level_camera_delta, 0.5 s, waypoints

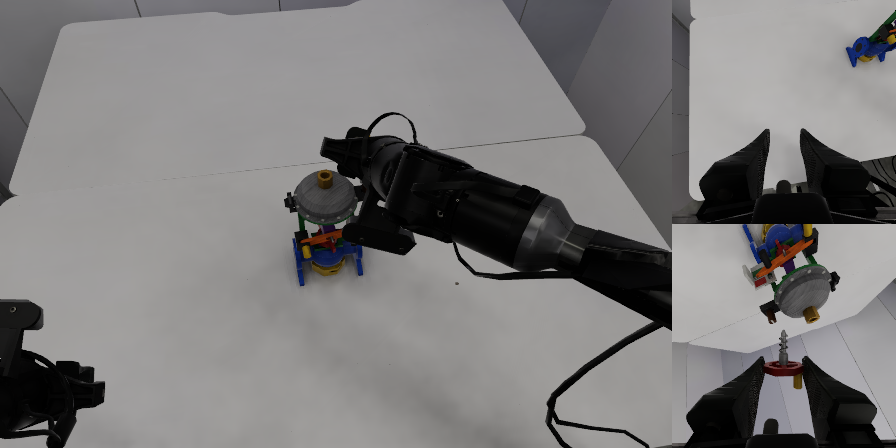R 46 416 420, -12 60 79, -95 -29 8, 44. L -295 512 176, 0 87 50, 100 0 -1, 36. Camera 688, 0 80 60, 100 0 0

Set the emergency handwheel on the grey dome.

R459482511524477479456 L500500500500500500501
